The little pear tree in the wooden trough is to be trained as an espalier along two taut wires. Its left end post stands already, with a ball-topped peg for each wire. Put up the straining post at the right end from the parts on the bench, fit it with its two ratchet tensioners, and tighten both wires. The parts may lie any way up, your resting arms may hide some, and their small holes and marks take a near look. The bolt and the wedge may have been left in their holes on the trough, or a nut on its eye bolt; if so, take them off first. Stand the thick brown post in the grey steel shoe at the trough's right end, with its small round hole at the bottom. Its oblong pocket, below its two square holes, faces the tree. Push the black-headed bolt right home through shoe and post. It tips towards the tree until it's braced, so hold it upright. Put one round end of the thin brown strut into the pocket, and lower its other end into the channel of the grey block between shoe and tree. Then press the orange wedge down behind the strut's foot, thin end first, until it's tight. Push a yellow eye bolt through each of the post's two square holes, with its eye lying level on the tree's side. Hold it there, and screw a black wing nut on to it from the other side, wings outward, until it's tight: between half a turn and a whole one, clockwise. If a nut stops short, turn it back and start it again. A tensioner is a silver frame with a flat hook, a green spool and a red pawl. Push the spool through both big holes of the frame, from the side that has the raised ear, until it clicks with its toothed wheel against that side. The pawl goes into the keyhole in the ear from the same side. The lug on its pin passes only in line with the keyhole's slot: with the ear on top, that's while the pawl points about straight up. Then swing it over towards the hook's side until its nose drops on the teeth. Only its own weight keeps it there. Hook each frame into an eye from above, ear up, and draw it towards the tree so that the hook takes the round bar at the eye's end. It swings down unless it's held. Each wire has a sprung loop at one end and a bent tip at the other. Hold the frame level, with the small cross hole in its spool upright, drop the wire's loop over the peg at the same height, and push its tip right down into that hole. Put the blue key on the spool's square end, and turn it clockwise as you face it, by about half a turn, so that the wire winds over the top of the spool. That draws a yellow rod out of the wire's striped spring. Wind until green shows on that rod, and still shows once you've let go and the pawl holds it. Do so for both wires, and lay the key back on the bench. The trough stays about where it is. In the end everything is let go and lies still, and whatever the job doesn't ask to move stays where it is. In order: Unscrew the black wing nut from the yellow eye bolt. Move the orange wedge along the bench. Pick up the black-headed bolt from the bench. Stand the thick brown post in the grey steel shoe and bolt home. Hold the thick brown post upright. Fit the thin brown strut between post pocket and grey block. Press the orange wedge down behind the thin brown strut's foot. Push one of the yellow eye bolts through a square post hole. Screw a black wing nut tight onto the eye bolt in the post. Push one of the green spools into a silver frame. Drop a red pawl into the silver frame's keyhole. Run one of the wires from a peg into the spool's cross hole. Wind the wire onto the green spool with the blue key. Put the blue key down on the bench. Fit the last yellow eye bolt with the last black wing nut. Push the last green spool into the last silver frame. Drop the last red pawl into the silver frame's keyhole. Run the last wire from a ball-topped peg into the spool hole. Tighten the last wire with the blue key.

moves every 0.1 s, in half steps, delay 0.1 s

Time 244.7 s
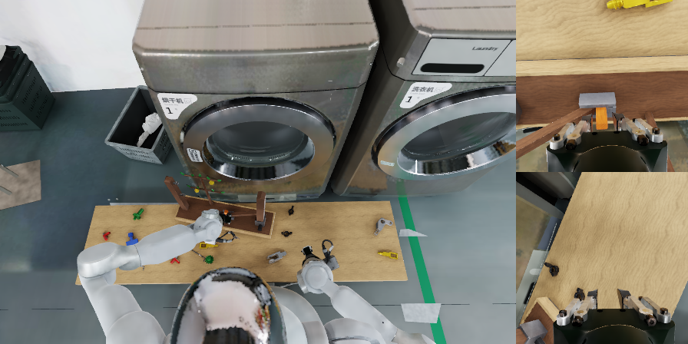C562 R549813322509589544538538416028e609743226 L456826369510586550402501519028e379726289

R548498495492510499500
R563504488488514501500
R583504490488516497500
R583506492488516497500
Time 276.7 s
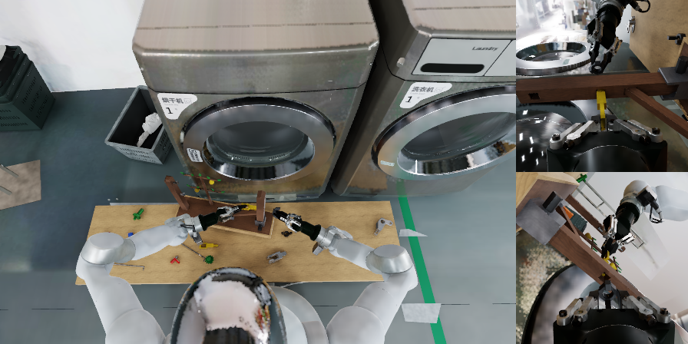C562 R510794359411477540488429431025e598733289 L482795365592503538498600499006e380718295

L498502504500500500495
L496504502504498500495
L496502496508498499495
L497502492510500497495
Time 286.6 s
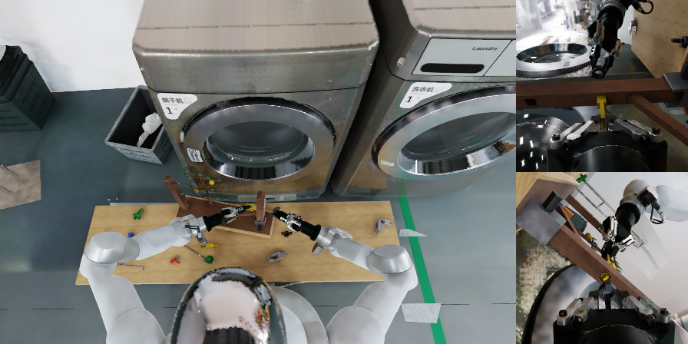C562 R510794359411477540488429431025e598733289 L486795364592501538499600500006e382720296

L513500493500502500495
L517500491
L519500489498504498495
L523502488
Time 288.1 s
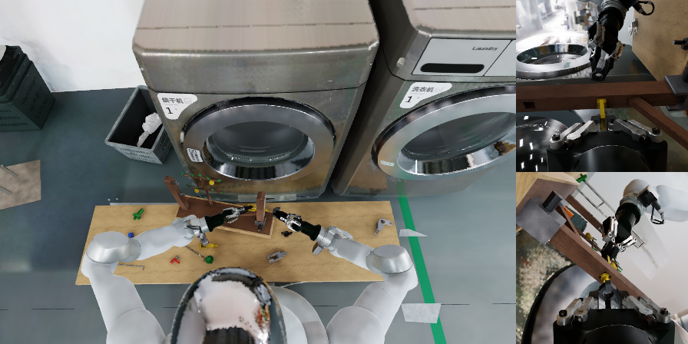C562 R510794359411477540488429431025e598733289 L488795364592501538499600500006e383720296

L513500491
L513500491
L515500491
L515500491
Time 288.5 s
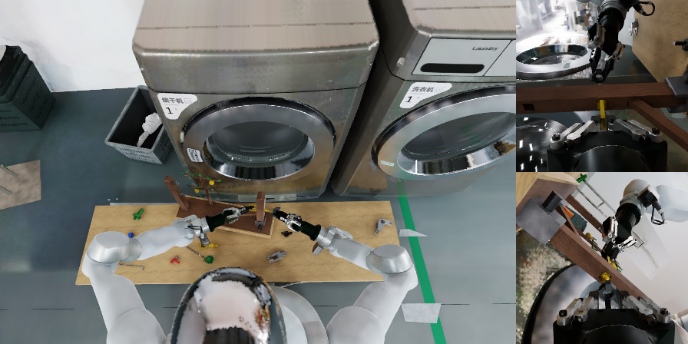C562 R510794359411477540488429431025e598733289 L489795364593501538499600500006e383720296

L513500491
L511500491
L511500491
L511500493
L511500491
L511500491
L511500493
L511500493
L511500491
R496502500502498498490 L511500491
R492502501 L511500491
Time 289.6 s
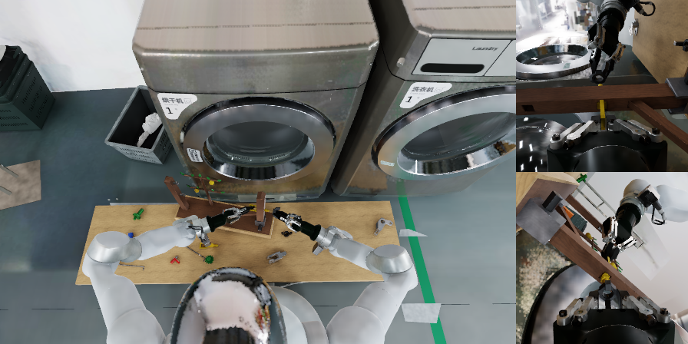C562 R509794359411477539488429431025e598733289 L490795364592501538499600500006e383720297

R490502501500496496490 L511500491
R490504501500496494490 L511500493
R494502502e505508488 L511500491
R494502500500496498490e505512482 L511500491
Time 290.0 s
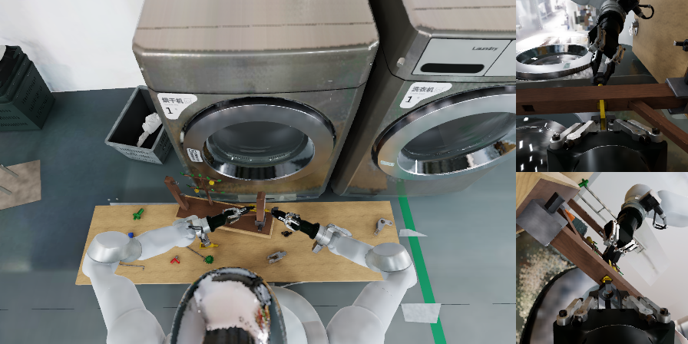C562 R507795360409479537488430430025e597733290 L490795364592501538499600500006e383720296

R502496506 L511500493
R505496510 L511500491
L511500491
L511500491
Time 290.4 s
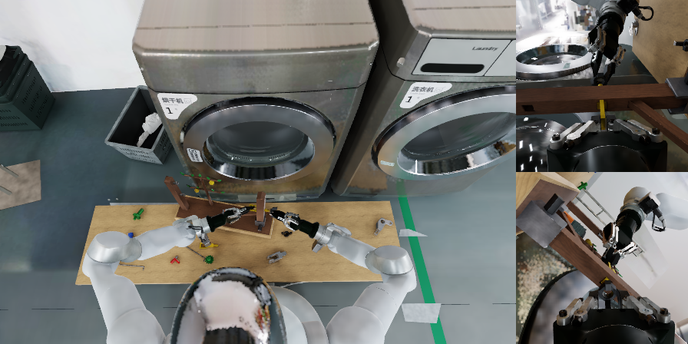C562 R507795360409480536488430430025e598734288 L490795364592501538499600500006e383720296

L511500491
L511500491
L511500491
L511500491
R498498500 L511500491
R494498500 L511500491
R492498499 L511500491
R492498501 L511500493
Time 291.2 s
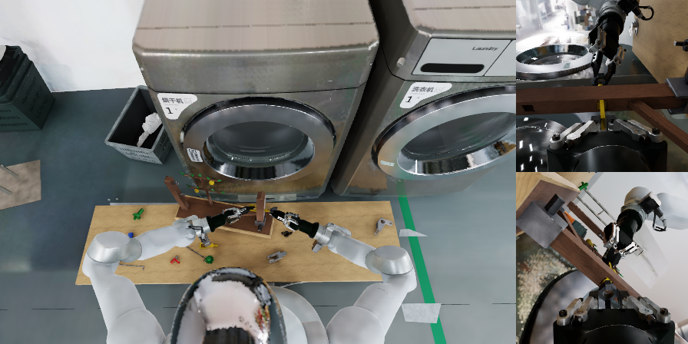C562 R507795360409480536488430430025e598735287 L490795364592501538499600500006e383720296

R492498501e501510488 L511500491
R490498501e501512486 L511500491
R494494506 L511500491
R494496504 L511500491
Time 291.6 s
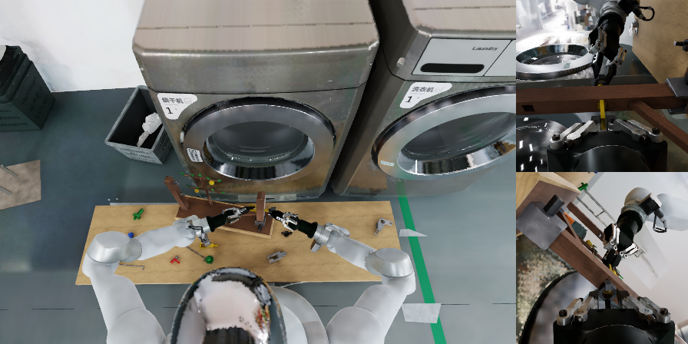C562 R505795360409480536488430430025e598736286 L490795364592501538499600500006e383720296

R492498499 L511500491
R490498501 L511500491
R490498501 L511500491
R488498501e499510490 L511500491
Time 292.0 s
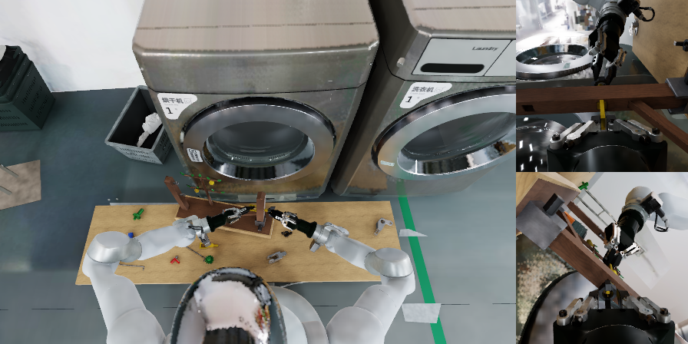C562 R504795361409480536488430430025e598736286 L490795364592501538499600500006e383720296

R488498501e499510488 L511500491
R490498501 L511500491
R500500500 L511500491
R500500500 L511500491
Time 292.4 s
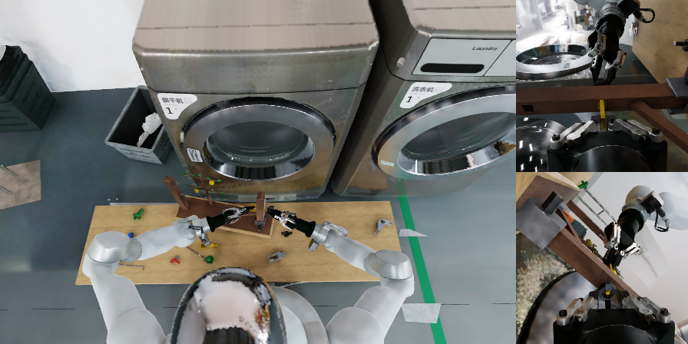C562 R503794361409480536488430430025e597737285 L490795364592501538499600500006e383720296

L511500491
L511500491
L511500491
R498500500 L511500493
R496500500 L511500491
R494500502 L511500491
R492500501 L511500491
R492500501 L511500491
R492500501 L511500491
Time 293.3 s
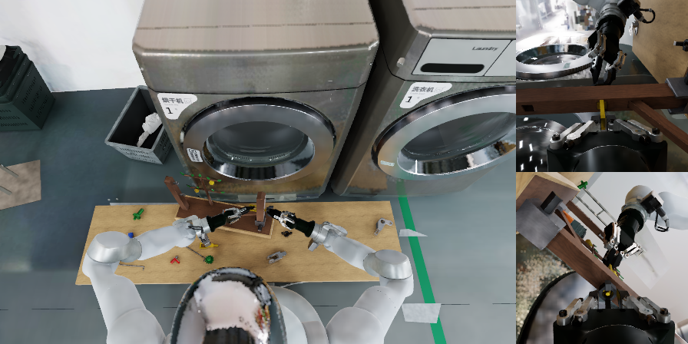C562 R503794361409480536488430430025e597738285 L490795364592501538499600500006e383720296

R492500501e501508492 L511500493
R492500501e501510490 L511500491
R500500500 L511500491
L511500491
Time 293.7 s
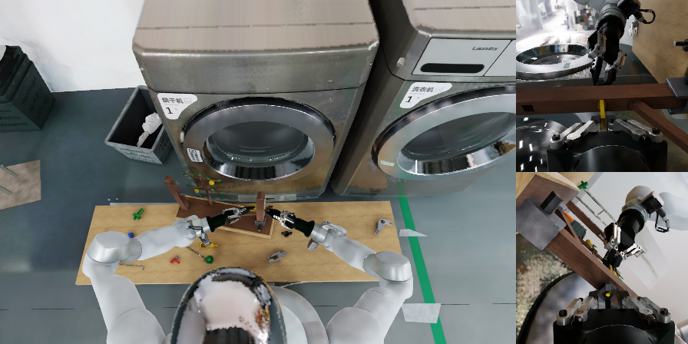C562 R503794361409480536488430430025e597738284 L490795364592501538499600500006e383720296

L511500491
L511500491
R498500500486500503490 L511500491
R498500502470498506490 L511500491
R498500502463498508490 L511500491
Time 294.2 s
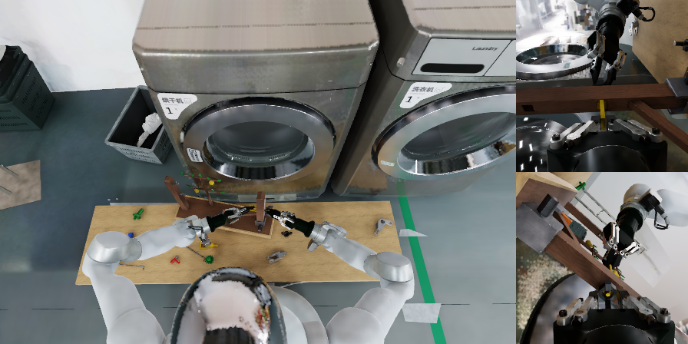C562 R503794361409481537490424435025e598738283 L490795364592501538499600500006e383720296

R498500500465500508490 L511500491
R498498500465500508490 L511500491
R498498500463500508490 L511500491
R498498502463500508490 L511500491
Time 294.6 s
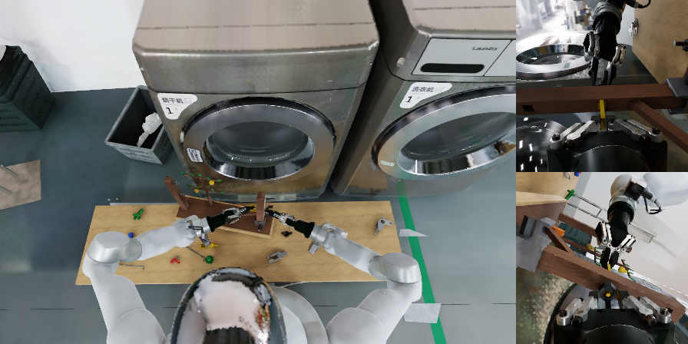C562 R503795361410487541496408461025e602734282 L490795364592501538499600500006e383720296

R500498502465498508490 L511500491
R500498502465498508490 L511500491
R500498502465500508490 L511500491
R500498502465500508490 L511500491
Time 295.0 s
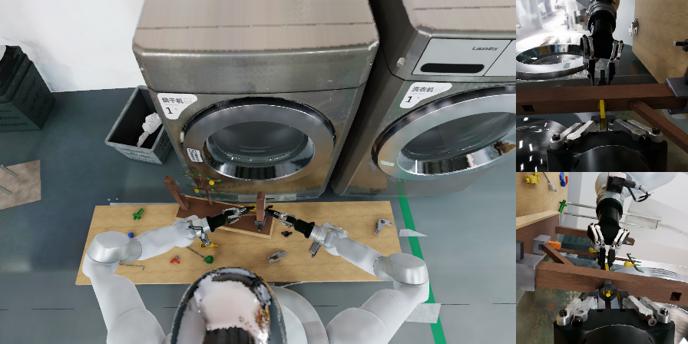C562 R502795362410492543501401484025e605731281 L490795364592501538499600500006e383720296

R498498502465500508490 L511500491
R498498502465500508490 L511500491
R500498502465498508490 L511500491
R500498504466498506490 L511500491
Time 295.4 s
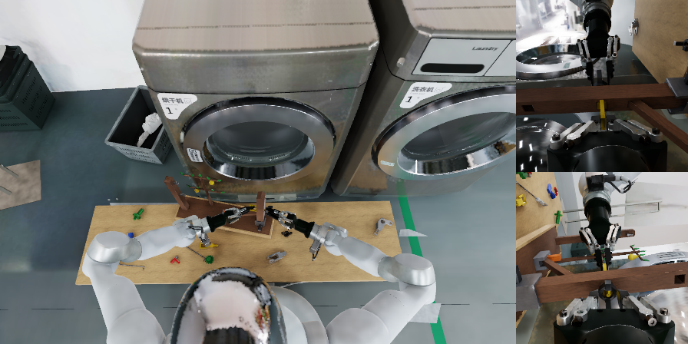C562 R502795361410499544508401514025e608728280 L490795364592501538499600500006e383720296

R502498504466500506490e511492491 L511500491
R502498504467500508490e511492491 L511500491
R502498504467500508490 L511500491
R500498504465500508490 L511500491
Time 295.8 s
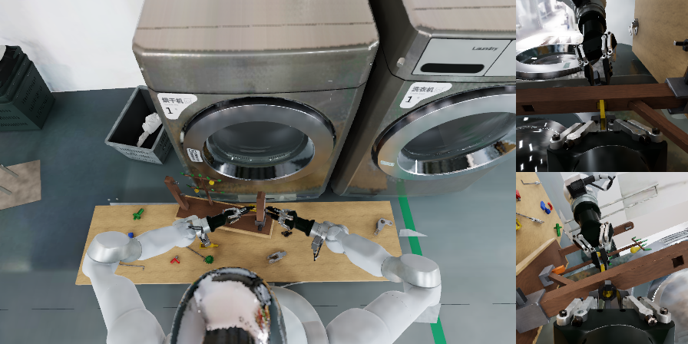C562 R502795361410504542513408537025e610726279 L490795364592501538499600500006e383720296

R500498504465500508490 L511500491
R500498504465500508490 L511500491
R502498506466500506490 L511500491
R502500506468498506490 L511500491
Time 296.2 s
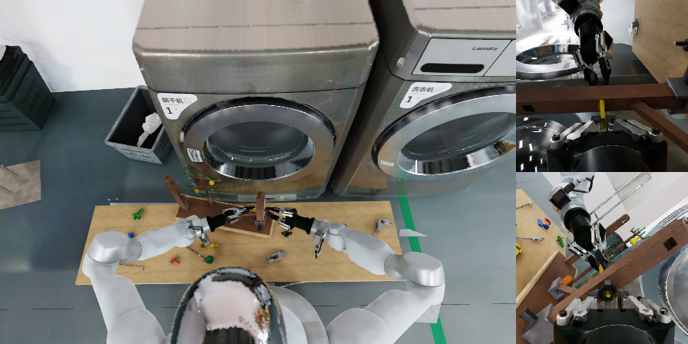C562 R502795361409511539518424563025e611723280 L490795364592501538499600500006e383720296

R502500504467500508490 L511500491
R498500506465500508490 L511500491
R498500506466500506490 L511500491
R500500506466500506490 L511500491
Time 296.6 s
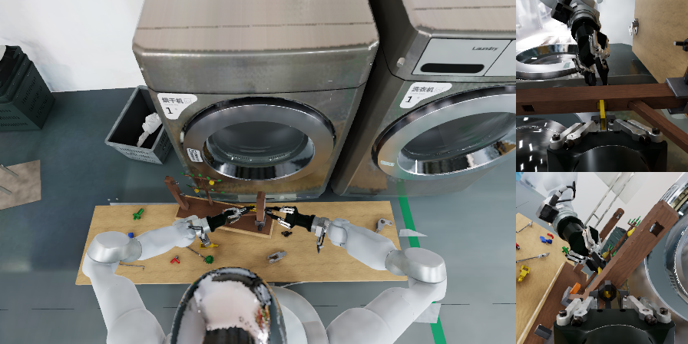C562 R502795361408515536521442579025e611721282 L490795364592501538499600500006e383721296

R500500506465500508490e498506500 L511500491
R498500506467500508490e496512496 L511500491
R497500508465500508490 L511500491
R497502508465500508490 L511500491
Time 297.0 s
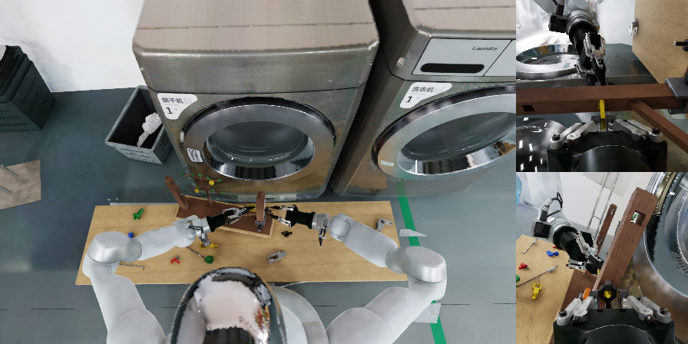C562 R502795361406518530523466591025e611720282 L490795364592501538499600500006e383721296

R497502508465500508490 L511500491
R499502508465500508490e492518497 L511500491
R499502508466500506490e492522495 L511500491
R499502508465502508490 L511500491
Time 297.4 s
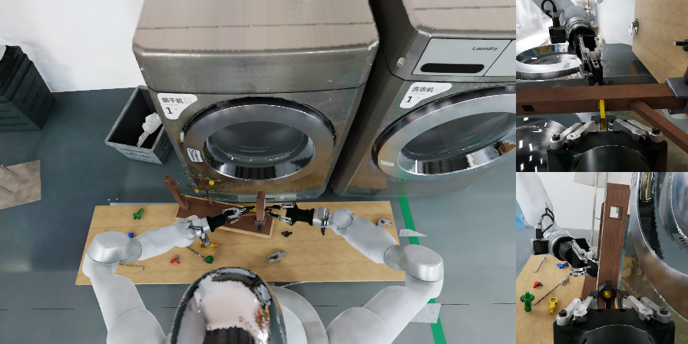C562 R502795361405520524523492597025e610721284 L490795364592501538499600500006e383721296

R499502508465502508490 L511500491
R497502508463500508490 L511500491
R497504508466500506490 L511500491
R497504508482500503490 L511500491
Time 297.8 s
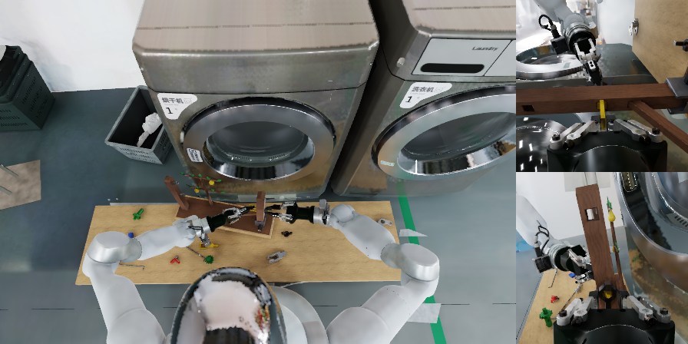C562 R501795361404520517522523595025e608723285 L490795364592501538499600500006e383721296

R500504506 L511500491
R500504506 L511500491
R502504506 L511500491
R500500500500500500490 L511500491
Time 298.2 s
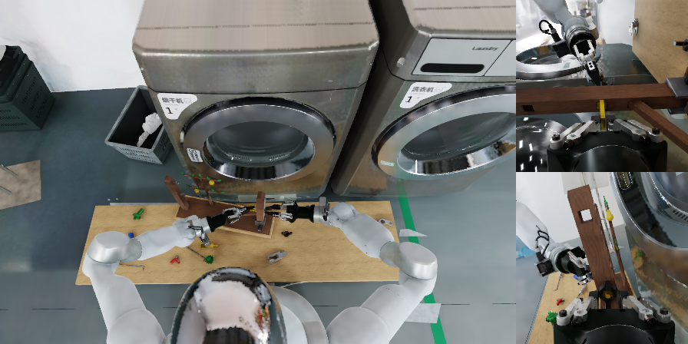C562 R501795361403520516521525595025e607724285 L490795364592501538499600500006e383721296

L511500491
L511500491
L511500491
L511500491
L511500491
L511500491
L511500491
L511500491
L511500491
L511500491
L511500491
R500500500500500500540 L511500491
R500500500500500500540 L511500491
R500500500500500500539 L511500491
R500500498500500500520 L511500491
R500500498500500500506 L511500491
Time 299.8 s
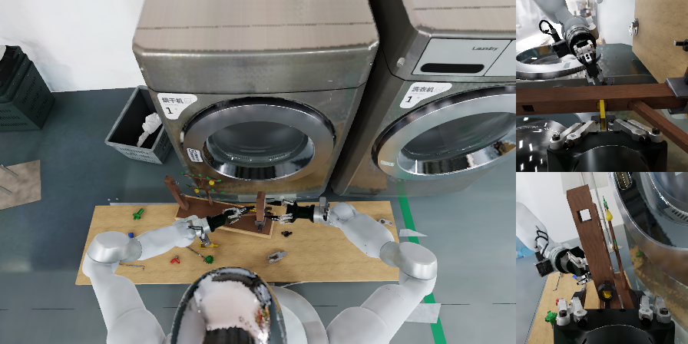C562 R501795361403520517522525594067e607724285 L490795364592501538499600500006e383721296

L511500491
L511500491
L511500491
L511500491
R502500500516500495500 L511500491
R504500498533500492500 L511500491
R506498496535500492500 L511500491
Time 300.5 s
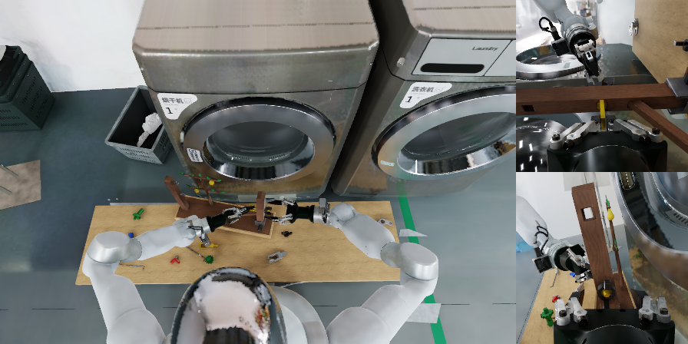C562 R502796361404521519522516596068e608723285 L490795364592501538499600500006e383721296

R506500496535502490500 L511500491
R506498496537502490500 L511500491
R504496494535502492500 L511500491
R504498496535502492500e512512469 L511500491
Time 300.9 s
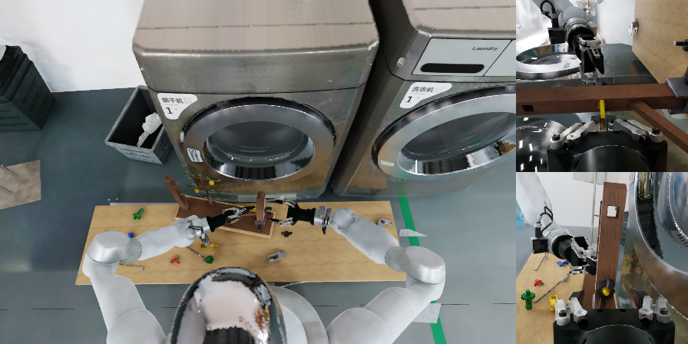C562 R503796361406521527523484596068e611722281 L490795364592501538499600500006e383721296

R504498496535502490500e510516467 L511500491
R506490504537504492500 L511500491
R504488504539502493500 L511500491
R502496498537502492500 L511500491
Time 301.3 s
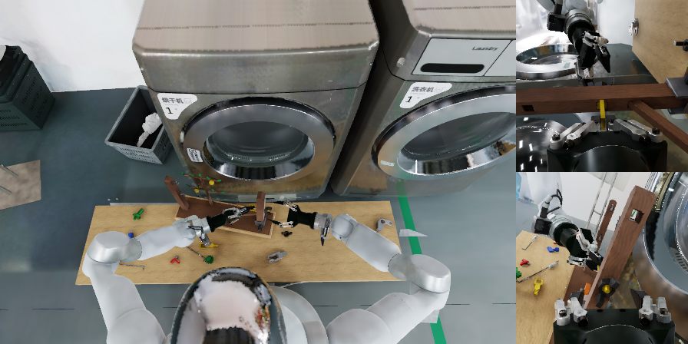C562 R504796361408520533522456587068e613724276 L490795364592501538499600500006e383721296

R502496500537502492500 L511500491
R502496500535502492500e502520474 L511500491
R502494502535502492500e500522472 L511500491
R504492506537504492500 L511500491
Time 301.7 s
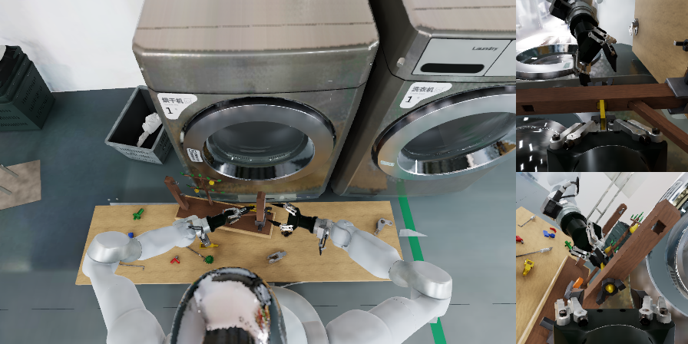C562 R505796360409517539519433572068e614726272 L490795364592501538499600500006e383721296

R501492508539504493500 L511500491
R500496502537502492500 L511500491
R500496502535502492500 L511500491
R502498504537504492500 L511500491
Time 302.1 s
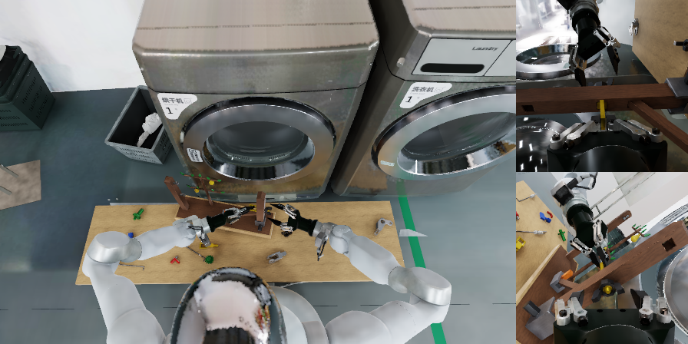C562 R505795360411511544515416553068e613729269 L490795364592501538499600500006e383721296

R500498504537504492500 L511500491
R498500504530502494500 L511500491
R500498504526502496500 L511500491
R500500504520502495500 L511500491
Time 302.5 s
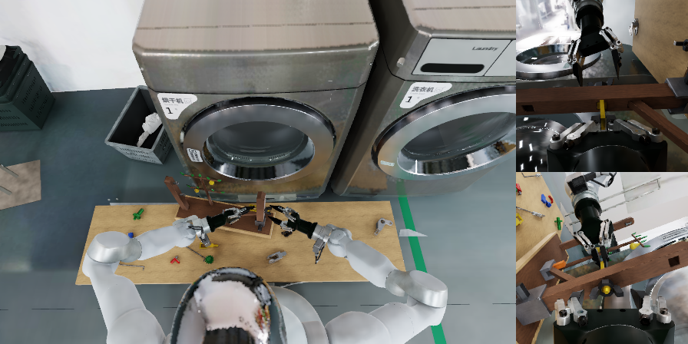C562 R505795361412504547511404527068e612732267 L490795364592501538499600500006e383721296

R500502504512502497500 L511500491
R500498504506500500460 L511500491
R500500502502500500460 L511500491
R500500504500500500460 L511500491
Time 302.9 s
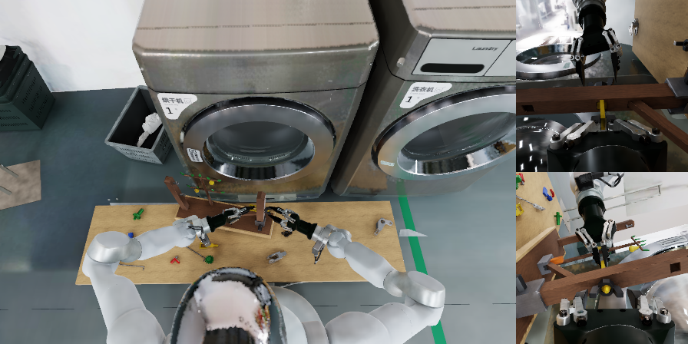C562 R505795360412502547509403522049e611733267 L490795364592501538499600500006e383721296

R500498504500502500460 L511500491
R500498504500502500460 L511500491
R500498504500500500460 L511500491
L511500491
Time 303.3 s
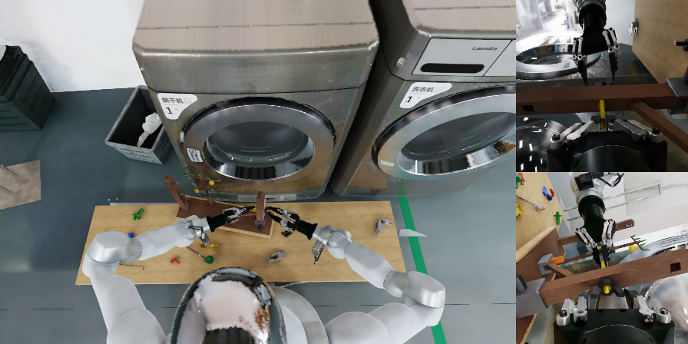C562 R505795360412502548510403522049e611733267 L490795364592501538499600500006e383721296

L511500491
L511500491
L511500491
L511500491
L511500491
L511500491
L511500491
R500500502486500503490 L511500491
R500500504469500508490 L511500491
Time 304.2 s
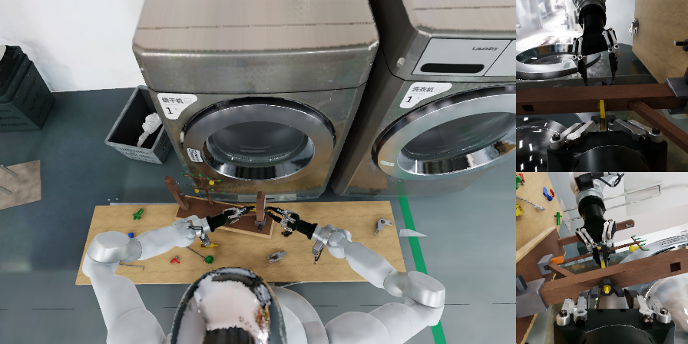C562 R505795361412503548511404527049e612732267 L490795364592501538499600500006e383721296

R502500502465500508490 L511500491
R504500500466498506490 L511500491
R506502500466498506490 L511500489
R504502500467500508490 L511500489
